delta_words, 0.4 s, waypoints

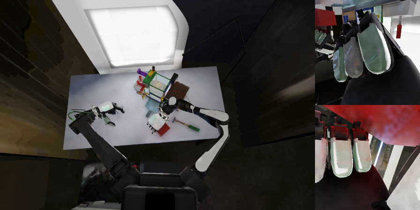R 13 1116 270, 33 87 -37, 75 -1 66, 83, tips 40 130 77, 45 20 85, 24 79 11, 36 79 -5, 51 78 -21. L -268 1091 315, 77 42 -47, 52 0 85, 90, tips 16 -133 69, 17 -17 74, 16 -78 7, 32 -76 -5, 50 -74 -17. Camera 1191, 0 94 35, 100 -1 0

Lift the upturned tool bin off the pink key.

R left 63 up 35 away 12 tipaway 13 ccw 6 tipleft 23 close 44 L open 7t500500500i500500500l500500500
